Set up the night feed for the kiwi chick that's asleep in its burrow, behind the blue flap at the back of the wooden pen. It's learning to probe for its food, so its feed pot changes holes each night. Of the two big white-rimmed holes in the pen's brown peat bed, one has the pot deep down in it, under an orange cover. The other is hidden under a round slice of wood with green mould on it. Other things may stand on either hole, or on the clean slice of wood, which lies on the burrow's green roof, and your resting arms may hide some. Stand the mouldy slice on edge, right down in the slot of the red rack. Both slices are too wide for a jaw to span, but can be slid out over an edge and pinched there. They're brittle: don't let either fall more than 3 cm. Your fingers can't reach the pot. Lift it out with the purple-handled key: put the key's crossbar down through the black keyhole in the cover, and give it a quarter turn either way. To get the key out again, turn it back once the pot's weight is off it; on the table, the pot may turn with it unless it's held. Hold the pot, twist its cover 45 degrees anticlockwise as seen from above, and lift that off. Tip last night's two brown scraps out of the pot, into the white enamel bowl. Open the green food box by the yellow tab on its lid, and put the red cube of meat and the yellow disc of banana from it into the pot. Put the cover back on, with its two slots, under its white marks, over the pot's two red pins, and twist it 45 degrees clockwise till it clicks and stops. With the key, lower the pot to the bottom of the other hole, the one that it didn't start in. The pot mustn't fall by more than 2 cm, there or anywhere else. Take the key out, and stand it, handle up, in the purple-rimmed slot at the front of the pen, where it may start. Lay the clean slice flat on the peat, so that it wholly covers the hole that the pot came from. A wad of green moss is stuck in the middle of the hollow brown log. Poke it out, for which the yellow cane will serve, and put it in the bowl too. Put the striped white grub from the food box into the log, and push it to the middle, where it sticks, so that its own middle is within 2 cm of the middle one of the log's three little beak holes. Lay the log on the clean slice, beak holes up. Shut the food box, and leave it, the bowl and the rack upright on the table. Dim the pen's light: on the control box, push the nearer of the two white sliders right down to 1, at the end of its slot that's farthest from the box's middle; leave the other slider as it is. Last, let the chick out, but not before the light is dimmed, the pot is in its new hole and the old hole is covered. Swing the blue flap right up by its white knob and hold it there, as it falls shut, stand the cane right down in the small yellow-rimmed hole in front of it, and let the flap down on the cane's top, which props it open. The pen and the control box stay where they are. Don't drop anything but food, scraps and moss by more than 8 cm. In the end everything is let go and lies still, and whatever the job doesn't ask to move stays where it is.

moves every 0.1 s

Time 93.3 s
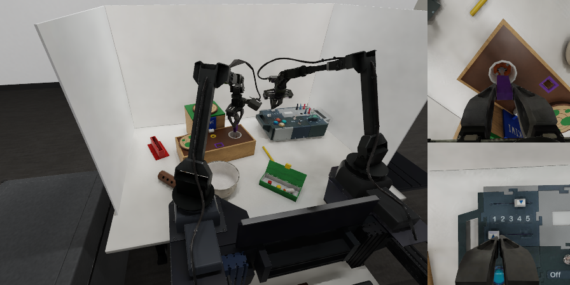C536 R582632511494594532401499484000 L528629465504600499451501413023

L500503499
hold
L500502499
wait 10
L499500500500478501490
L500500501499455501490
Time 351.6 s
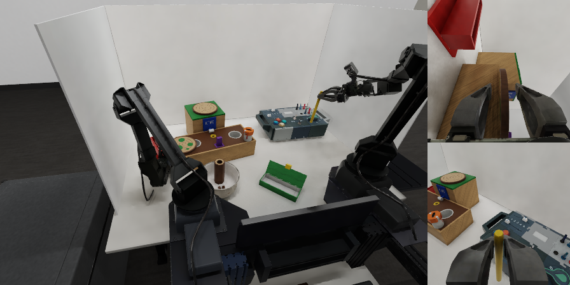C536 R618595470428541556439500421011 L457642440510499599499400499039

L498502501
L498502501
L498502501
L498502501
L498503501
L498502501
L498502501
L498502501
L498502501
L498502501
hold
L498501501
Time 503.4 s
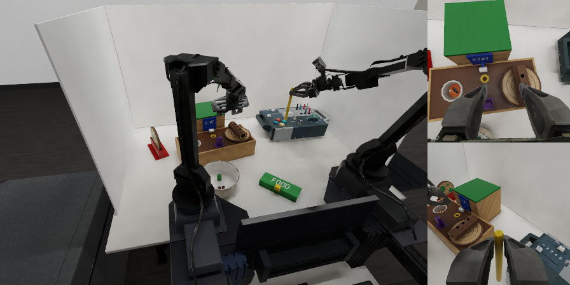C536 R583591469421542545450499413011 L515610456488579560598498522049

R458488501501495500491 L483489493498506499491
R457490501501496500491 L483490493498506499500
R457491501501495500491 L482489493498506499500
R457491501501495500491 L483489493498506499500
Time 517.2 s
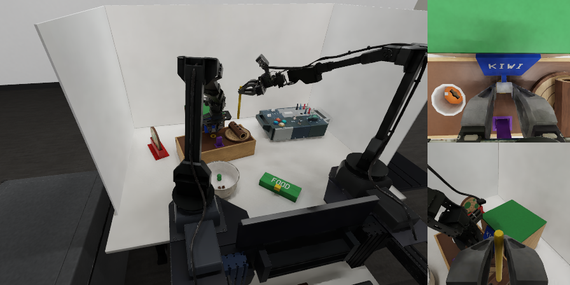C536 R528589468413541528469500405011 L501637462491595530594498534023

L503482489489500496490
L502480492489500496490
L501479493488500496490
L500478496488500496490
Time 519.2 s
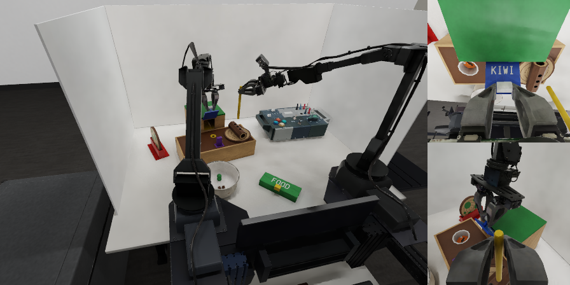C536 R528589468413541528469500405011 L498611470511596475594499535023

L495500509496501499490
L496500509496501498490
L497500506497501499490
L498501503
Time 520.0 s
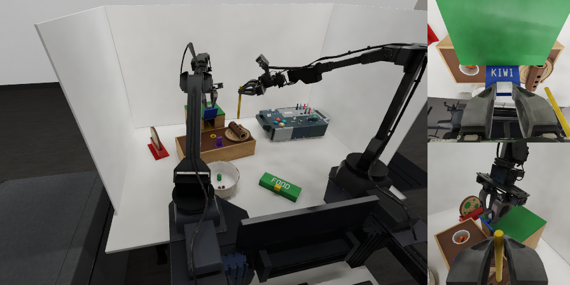C536 R528589468413541528469500405011 L497611473512595471594499535023

hold
hold
hold
hold
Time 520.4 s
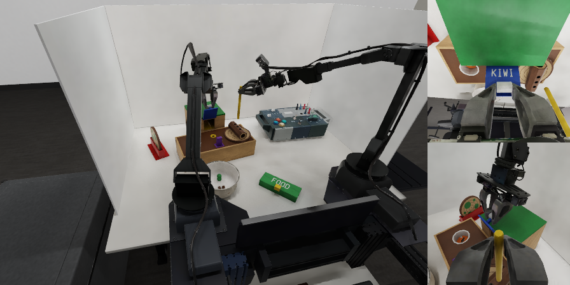C536 R528589468413541528469500405011 L497611473512595471594499535023

hold
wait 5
R489501494
R479505488
R470507484
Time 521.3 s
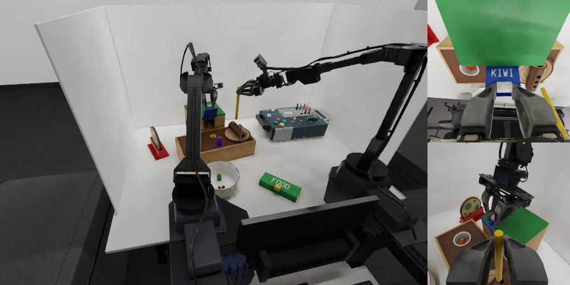C536 R524590466413541528469500405011 L497611473512595471594499534023

R466510483
R467513488499499499491
R468515491
R472519496
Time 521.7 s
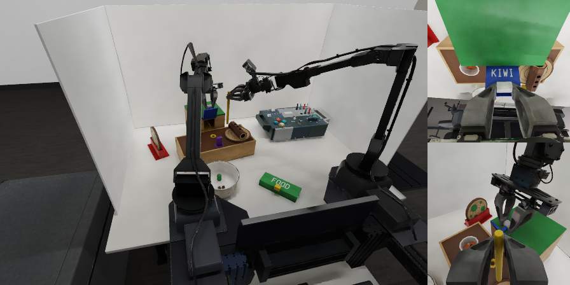C536 R514593462413542527470500405011 L497611473512595471594499534023

R474521500
R475521502
R477520502
R482514501
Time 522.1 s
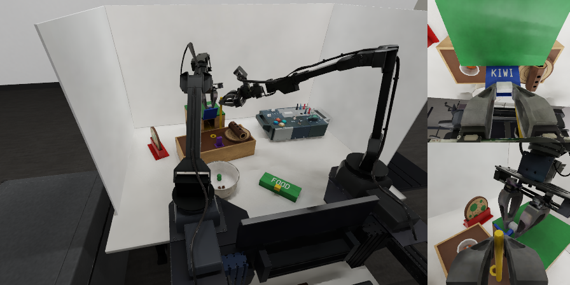C536 R506600462414542527470500405011 L497611473512595471594499534023

R484512500
R486509501
R486508501
R490506500
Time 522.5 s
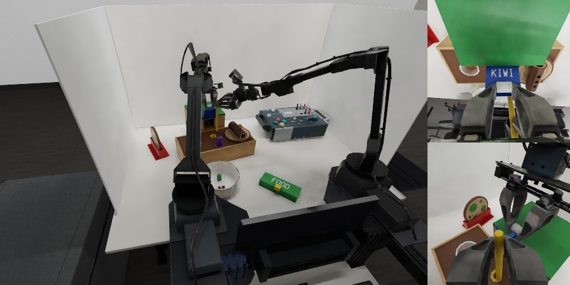C536 R502603463414542527469499405011 L497611473512595471594499534023

R491505501
R490504500
R490505500
R490505500
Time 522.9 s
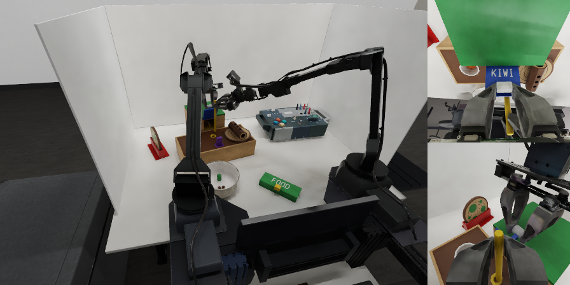C536 R500604463414542528469499405011 L497611473512595471594499534023

R490504500
R493503500
R495502499
R497502499
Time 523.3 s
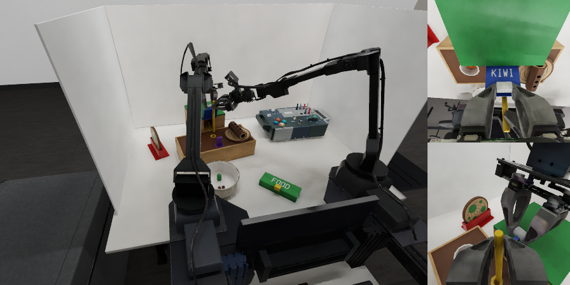C536 R499605463414542528469499405011 L497611473512595471594499534023

R497501499
R497501499
R497501499
R497502499
R497500499
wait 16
R500503499
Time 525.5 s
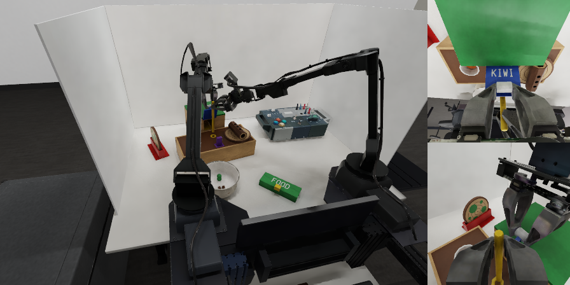C536 R498605463414542527470500405011 L497611473512595471594499534023

R500506498
R500506499
R501508498
R502510497
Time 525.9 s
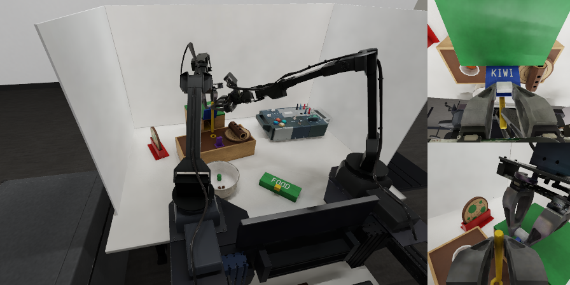C536 R497606463413541528470501405011 L497611473512595471594499534023

R502510497
R503509497
R503508497
R503507496
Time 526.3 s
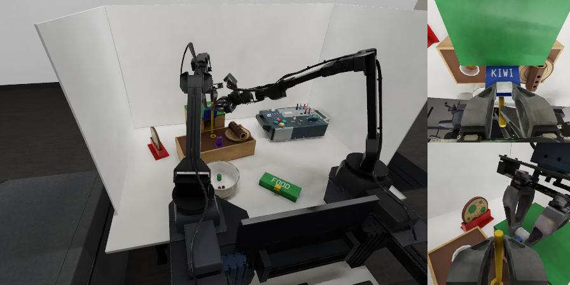C536 R497606463413541528470500405011 L497611473512595471594499534023

R503507497
R503507497
R503507497
R503507497
R503507497
R503507497
R503507497
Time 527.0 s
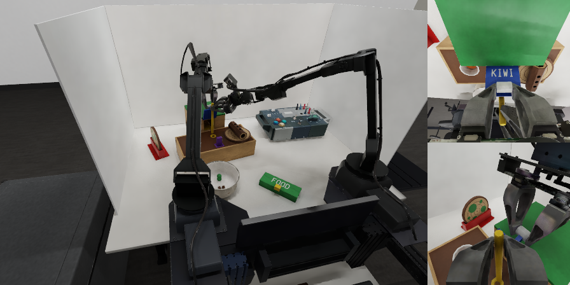C536 R497607463413541528470500405011 L497611473512595471594499534023

R502506497
R502503498
hold
hold
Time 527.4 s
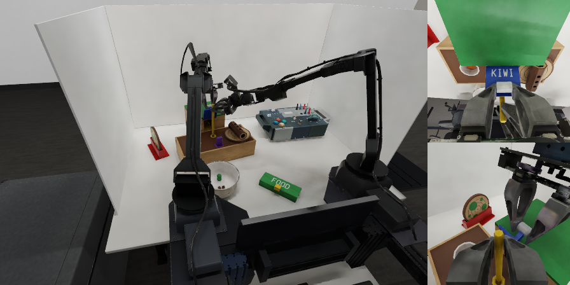C536 R498608462414542527470499405011 L497611473512595471594499534023

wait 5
R500503501
R500507501
R500505500
R500507500
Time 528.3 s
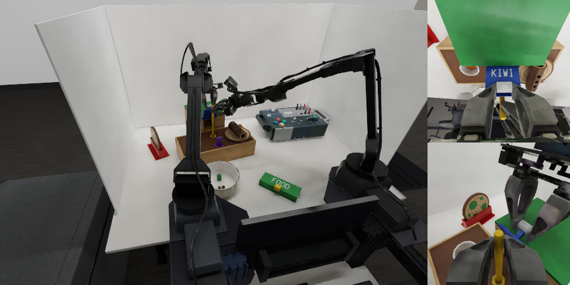C536 R498610462413542527470500405011 L497611473512595471594499534023

R500507500
R500507500
R500508500
R500510500
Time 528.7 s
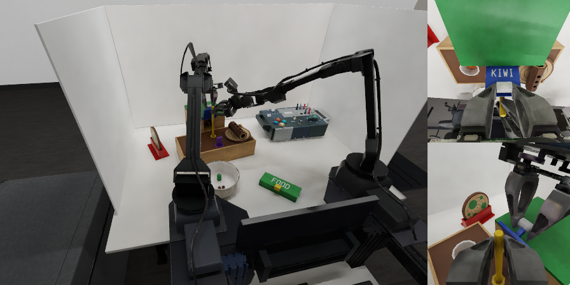C536 R498611462413541527470500405011 L497611473512595471594499534023

R500511500
R501510501
R502510500
R502510500
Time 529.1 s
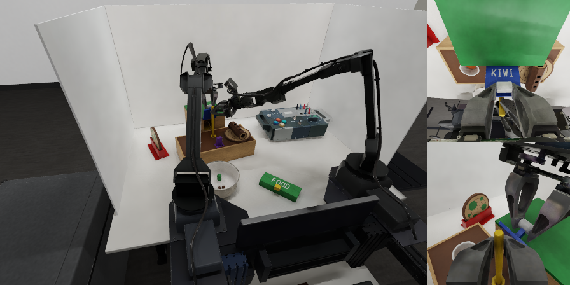C536 R498611462413540528470500405011 L497611473512595471594499534023

R502510500
R502510500
R501508500
R501505501
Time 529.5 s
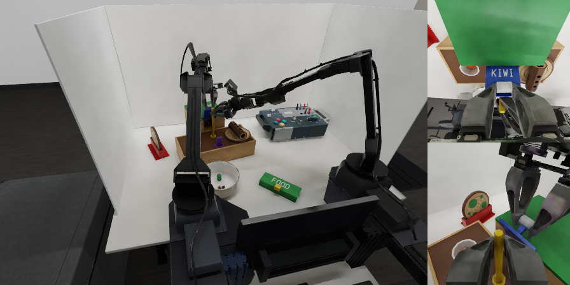C536 R498612462413541527470500405011 L497611473512595471594499534023

R501504501
R501504500
R501504500
R501504500
R501504500
R501503500
R501504501
R501503500
R501503500
R501503500
R500502500
R500502500
R500501501
R500501501
R500501501
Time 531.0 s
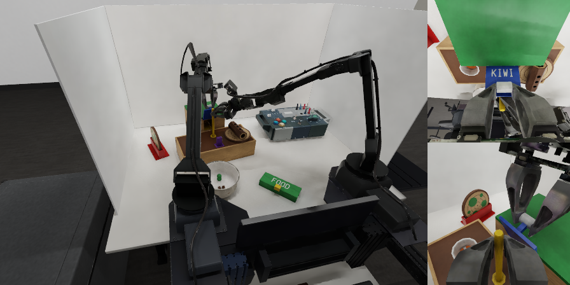C536 R498613462413542527470500405011 L497611473512595471594499534023

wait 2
R501506502
R500512501
R500515501
R501515501
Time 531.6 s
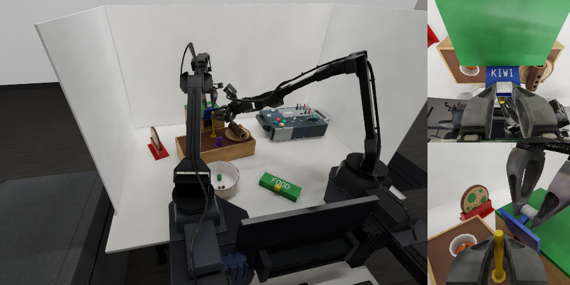C536 R498618462414543527470500405011 L497611473512595471594499534023

R500514501
R501515501
R501514501
R501511502
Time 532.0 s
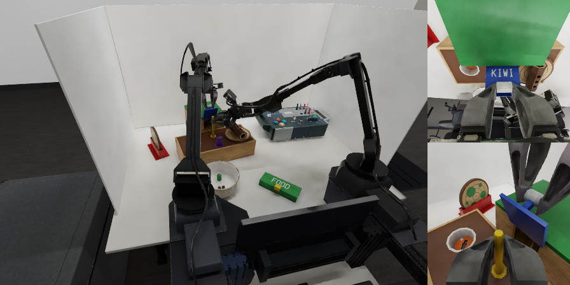C536 R498624462414543527470500405011 L497611473512595471594499534023

R500508502
R500504501
R500503501
R501504502
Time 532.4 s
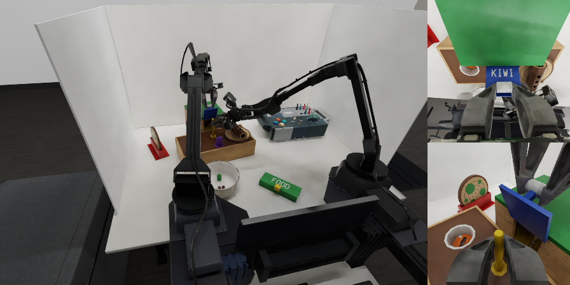C536 R498627462414543527470500405011 L497611473512595471594499534023

R501505502
R500505502
R500502502
hold
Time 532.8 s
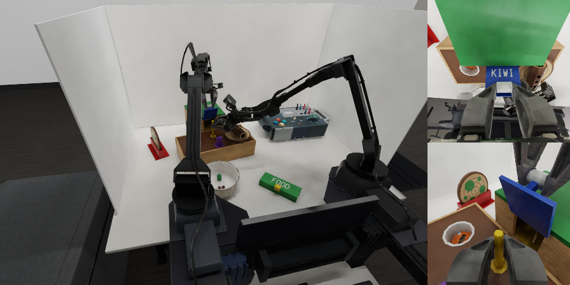C536 R498629462414543527470500405011 L497611473512595471594499534023

R500497501
R501498502
R501497502
R500496501
R500497500
R500498501
R500497502
R500497501
R500498501
R500498501
R500498501
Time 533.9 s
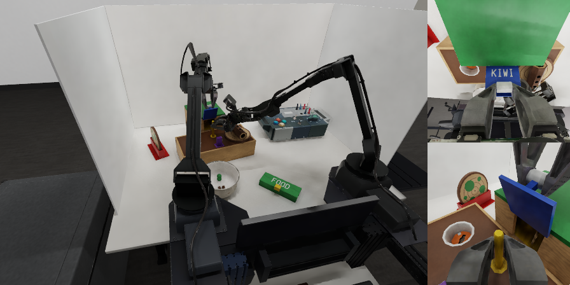C536 R498629462414543527470499405011 L497611473512595471594499534023

R500498501501500500519
R500497501501500501519
R500498501500500500514
R501497502
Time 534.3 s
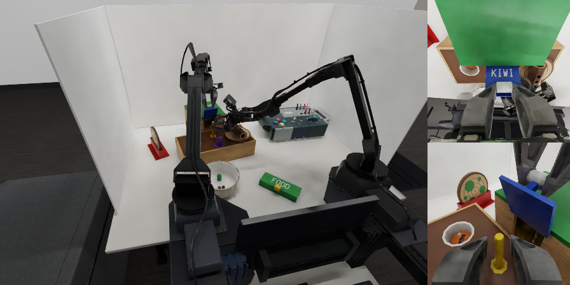C536 R498629462414543527470500405028 L497611473512595471594499534023

R501498501
R500497502
R500497501
R499496501
R500497501
R500497502
R500497502
R500497501
R500497501
R500497501
R499496501
R500497501
R500497501
R500497501
R500497501
R500497501
R509489498
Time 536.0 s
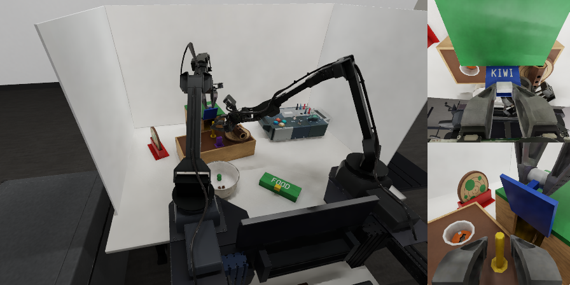C536 R499630461414543527470500405028 L497611473512595471594499534023

R519480495500501500500
R522474494
R521472496
R525474494
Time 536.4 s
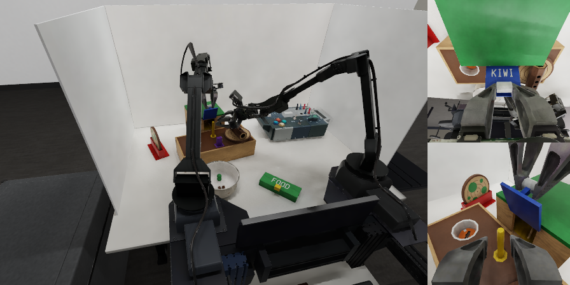C536 R505623459414544527470499405028 L497611473512595471594499534023

R530472492
R528477494
R528477493
R530477491501500501500
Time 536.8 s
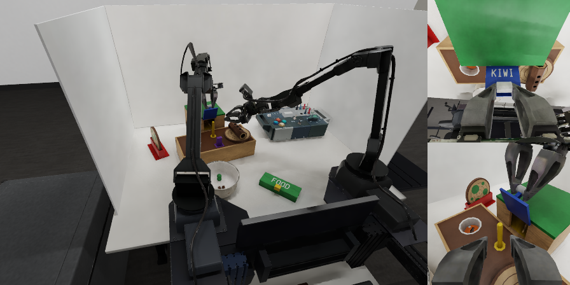C536 R515615456414543527469499405028 L497611473512595471594499534023

R527479492
R528480493
R531480491
R530481493
